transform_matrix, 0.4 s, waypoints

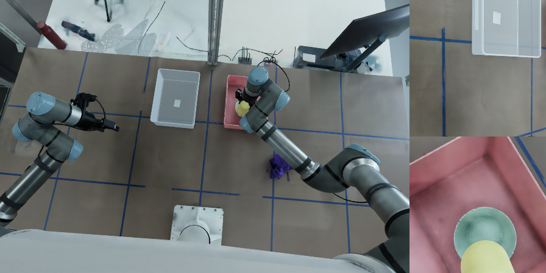R 647 -214 159, 0 2 -100, -54 -84 -1, 60. L 430 402 321, -2 -42 -91, -3 -91 42, 87. Camera 174 -28 1313, 24 1 -97, 6 -100 0
right matrix: 0.845 -0.535 -0.003 0.647 -0.535 -0.845 0.016 -0.214 -0.011 -0.012 -1.000 0.159; gripper: 0.060
left matrix: 0.999 -0.033 -0.018 0.430 -0.038 -0.905 -0.423 0.402 -0.002 0.424 -0.906 0.321; gripper: 0.087

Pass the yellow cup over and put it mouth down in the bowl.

right matrix: 0.844 -0.537 -0.001 0.667 -0.537 -0.844 0.001 -0.228 -0.001 -0.001 -1.000 0.131; gripper: 0.021
left matrix: 0.999 -0.035 -0.017 0.430 -0.038 -0.906 -0.421 0.404 -0.001 0.421 -0.907 0.320; gripper: 0.088
